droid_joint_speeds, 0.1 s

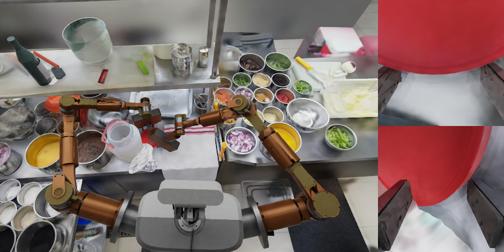R joints 7 107 -23 -62 92 25 118, 409 209 29, 17 55 -82, -27 -77 -58, 37. L joints 2 60 8 -94 -87 75 78, 523 268 22, 5 12 -99, -41 91 9, 54. Camera -134 -2 1154, 51 1 -86, 3 -100 0

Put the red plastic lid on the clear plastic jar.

[0.02, -0.18, 0.02, -0.16, -0.01, 0.00, -0.07, 0.57, -0.06, 0.13, 0.00, 0.19, -0.11, 0.02, 0.05, 0.38]
